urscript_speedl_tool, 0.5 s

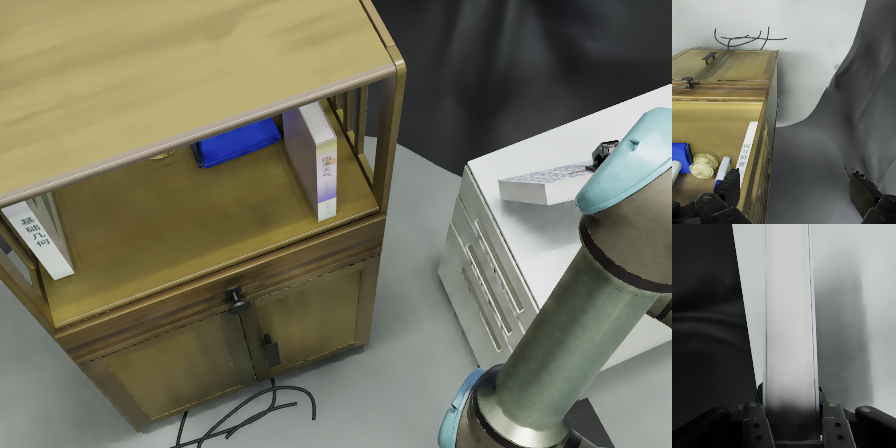R 424 1186 671, -2 82 57, 16 57 -81, 36. L -442 781 237, -16 88 45, -93 2 -37, 88. Camera 1215, 0 89 45, 100 0 0

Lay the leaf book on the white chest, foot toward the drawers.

speedl(in_tool([0.070, 0.033, 0.041, 0.17, 0.10, -0.17]), a=5) # right
rq_move(255) # right
speedl(in_tool([0.000, 0.000, 0.000, 0.00, 0.00, 0.00]), a=5) # left
rq_move(0) # left
